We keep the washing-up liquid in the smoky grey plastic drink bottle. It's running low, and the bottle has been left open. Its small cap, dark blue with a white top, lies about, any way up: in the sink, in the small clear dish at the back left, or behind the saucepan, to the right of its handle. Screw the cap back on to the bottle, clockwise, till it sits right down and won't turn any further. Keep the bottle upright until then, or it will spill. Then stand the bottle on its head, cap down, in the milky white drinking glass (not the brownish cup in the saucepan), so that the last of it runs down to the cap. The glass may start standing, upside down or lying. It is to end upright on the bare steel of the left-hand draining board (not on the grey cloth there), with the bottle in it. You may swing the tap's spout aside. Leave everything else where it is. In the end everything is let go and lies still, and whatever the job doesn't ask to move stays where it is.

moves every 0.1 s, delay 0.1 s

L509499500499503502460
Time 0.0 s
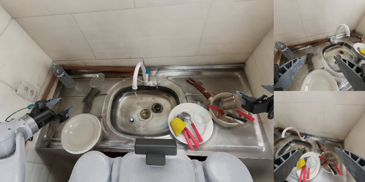C561 R576619311483557581598501520082e574611188 L404650322537556574589500455083e399635202

L517498501498505503460
L538496502496511507467
L553494503495516509486
L564497502493520510495e483473526
L566501500492520510500e483468532
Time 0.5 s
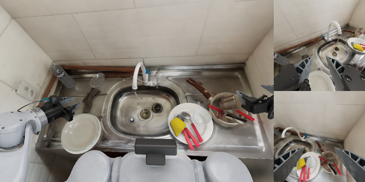C561 R576619311483557581598501520082e574611188 L421648322543564564580506440037e394631209

L565509496490519510500
L566512494490520508500
L566515492490520506500e477486559
L565517490489519506500e484480564
L563522488488517506500
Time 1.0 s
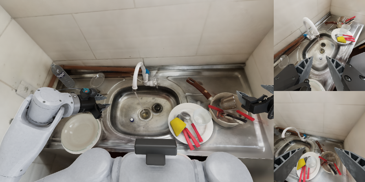C561 R576619311483557581598501520082e574611188 L454652320550579536555503417037e386619231

L563523488487517505500
L565525491487516505500e539420553
L571527495487516506500e564403556
L572532499488513509500e579413564
L565532503491510509500
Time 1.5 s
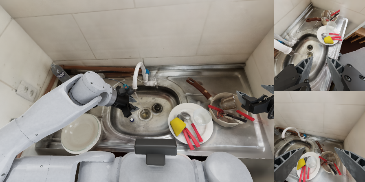C561 R576619311483557581598501520082e574611188 L485661317550586509534490406037e397593257

L561526508495508507500
L561522510497507506500
L561521509499506505500
L562521509500505504500e571495531
L562521507501504503500e570500524
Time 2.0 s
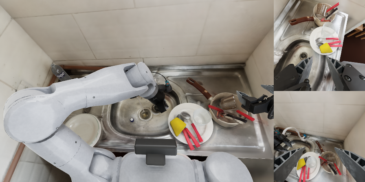C561 R576619311483557581598501520082e574611188 L517672321542591498524487404037e433578282

L562521507502504503500
L561520503503504502500
L559519501503503502500
L543514499502502502500
L528509499
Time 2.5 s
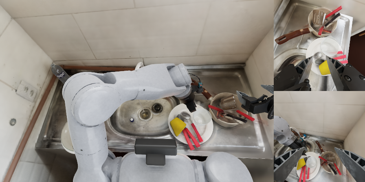C561 R576619311483557581598501520082e574611188 L546681324538592500520491402037e461581291

L513504500
L505502500
hold
hold
hold
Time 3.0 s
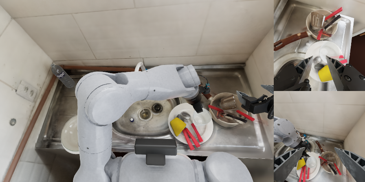C561 R576619311483557581598501520082e574611188 L551683324538593500519492402037e468584293

L502506500501500500493
L504512500501500500493
L508524498500501500492
L511533499500501500495
L511532499e511520518
L509526499e506520519
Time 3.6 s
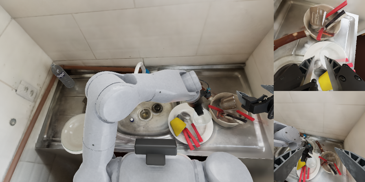C561 R576619311483557581598501520082e574611188 L555693324538593501519494402027e472588296

L508517498
L506511498
L504504500
Le497504505
Le496503505
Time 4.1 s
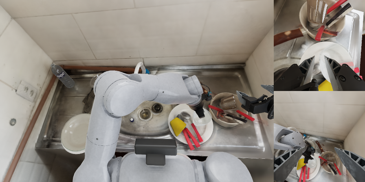C561 R576619311483557581598501520082e574611188 L557699324538593501518493402027e474593300

hold
hold
hold
L500500501499499500473
L499499501499499499473
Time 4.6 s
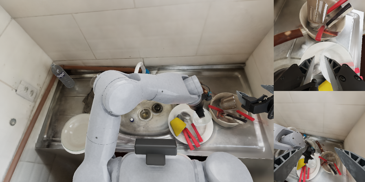C561 R576619311483557581598501520082e574611188 L558699324538593500519493402020e473594302

L500500500499500499486
Le496503505
Le497503504
hold
hold
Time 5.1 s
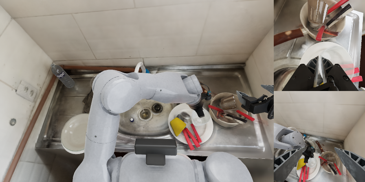C561 R576619311483557581598501520082e574611188 L557699324538592500519492402004e472594303

hold
L500493500
L500487500
L500471500
L499459500501499500496
L481459499501496500496
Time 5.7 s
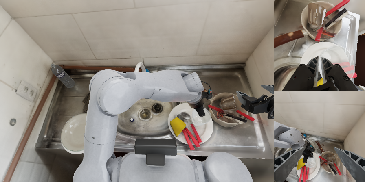C561 R576619311483557581598501520082e574611188 L557692323537593499519491402004e469591301

L462466497501494500496
L444475495501493500496
L438479495501492500496
L435483496500491500496
L436485497500491499496
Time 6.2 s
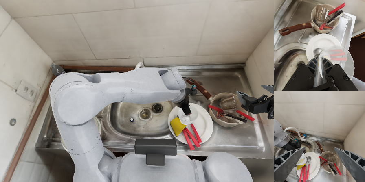C561 R576619311483557581598501520082e574611188 L534679321537593504530492405004e449580290

L434490500500490499496e449490464
L433493502500489500496e452494462
L433494504501488500496
L434496504500488499496
L434497504500487499496
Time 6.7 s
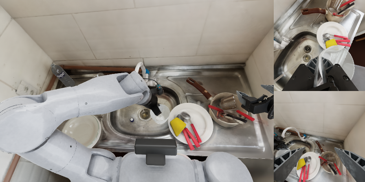C561 R576619311483557581598501520082e574611188 L501676322535593511546493412004e423578274

L435497504500486499496e459513457
L436497504500484499496e468512453
L434498505500482499496
L435499506501480499496
L437499506501477499496e495506455
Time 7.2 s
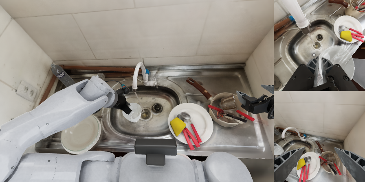C561 R576619311483557581598501520082e574611188 L466676324531593520569493428004e405585254

L436500506500474499496e511495458
L432501507501472500496
L432501508501471500496
L433501508501471500496e519490485
L433502509500472500496e519487495
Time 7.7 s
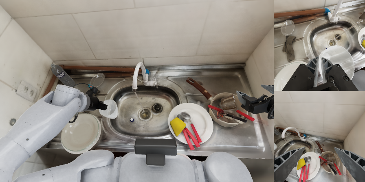C561 R576619311483557581598501520082e574611188 L434677328519593533594492467004e406585238

L431503507499472501496
L432506508500474500496
L433507508500475500496
L434509508500476500496
L434509509500477500496
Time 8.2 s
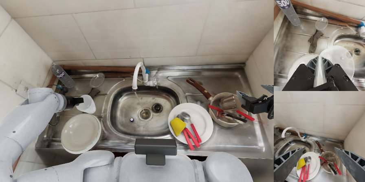C561 R576619311483557581598501520082e574611188 L400679333502592538599492513004e409582241

L434511509499477500496
L434511509499478500496
L436513509500479500496
L437513509500479500496
L446518507499482500496
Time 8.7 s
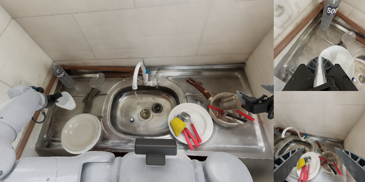C561 R576619311483557581598501520082e574611188 L367684338487592536586492551004e404585252

L453522507499484500496
L465527506500487500496
L471528505500490500496
L482522503500493499496
L488514503500495500496e486517500
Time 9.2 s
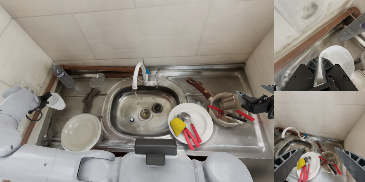C561 R576619311483557581598501520082e574611188 L347695340479593531571493570004e396594263

L495506503e491511496
L501501504
L501498503
L501499502
L501499501
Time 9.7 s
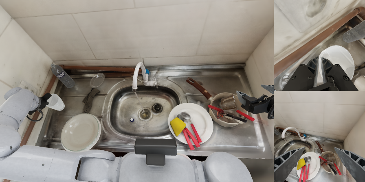C561 R576619311483557581598501520082e574611188 L344698341477593530569493573004e393598263

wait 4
L501502501
L501503502
L501503502
L499503502e494507495
L499503502e493509494
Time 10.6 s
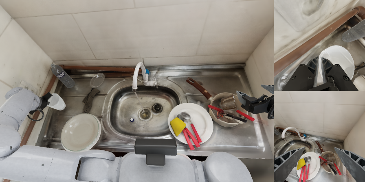C561 R576619311483557581598501520082e574611188 L345698341478593530569493572004e393598263

L501502504
L501501503
L500502502
L500503502
L500503502e494508496
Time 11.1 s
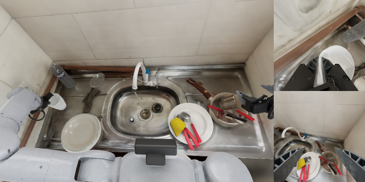C561 R576619311483557581598501520082e574611188 L346700342478593531569492572004e391601262

L499503501e494509495
L501503502
L500502502
L499502501
L498503501
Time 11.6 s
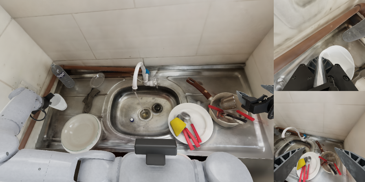C561 R576619311483557581598501520082e574611188 L346702343478593531569492572004e389603261

L498504500
L499504500e495508496
L499503501e495508495
L501503502
L500500500
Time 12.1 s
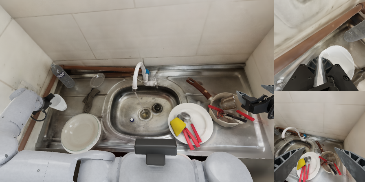C561 R576619311483557581598501520082e574611188 L345703342477593530569493572004e387605260

L500500500
hold
hold
R498503503499496497460 L500500500500500500524
R496507506499493493460 L500500500500500500524
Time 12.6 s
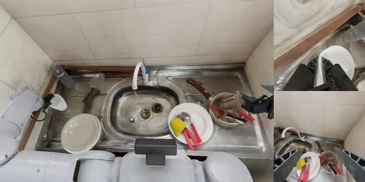C561 R577620311483557580598500521075e575610189 L345703343478592531569493572007e387606260

R489514513497485487474e511483515 L500500500500500500518
R485521517495478481493e514475523
R484528520494474478500 L500495500
R481528521495472478500 L501489500
R478528520495471479500 L500474500
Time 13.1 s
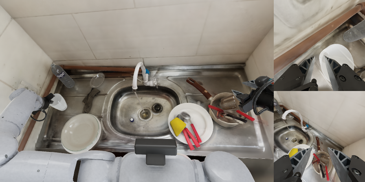C561 R572628319478568570581472552043e583603198 L345702343478593531569492572027e388605259

R477529519495470480500 L501464499e506489488
R476530518496469481500 L511460512508502508540e508486478
R474530516496469482500 L524460527517504513540
R472531514497468483500 L533466533519507516540
R471531513498468483500 L531469536518507519522
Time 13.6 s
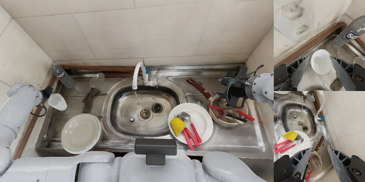C561 R561642328473580553528454584043e594595218 L351684350468583545572491569066e391600253

R468532511498467485500 L526489538516503520510
R466533509498467485500 L519505540516500521500
R463535506499467486500 L519523533514498519500
R460536504500466487500 L518528528514496518500
R455538500501466488500 L516528523514496516500
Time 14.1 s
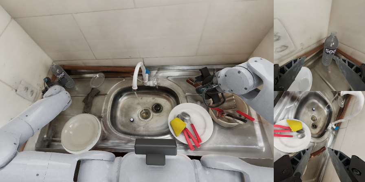C561 R544657333470588536463454581043e595587241 L359679370441546567574499567081e389605262

R452539497501466489500 L515529520513497514500e496540549
R450539493502467490500 L512525518511497513500e506533551
R449539491502468490500 L511524515510496512500
R448539487502470491500 L510517512507498510500
R448539486503472492500 L509514509504500507500
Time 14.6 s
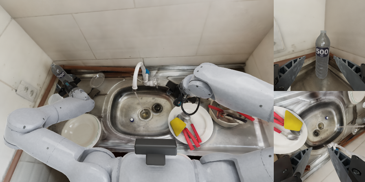C561 R519674333469592525418461541043e584581264 L365687379428512569569499572081e390620286

R449539485503474492500 L504506504502500503500e499515505
R449539484504475492500 L502503502e491514493
R450540485504475491500 L498503498
R451542485504476491500 L499502499
R452544487504476490500
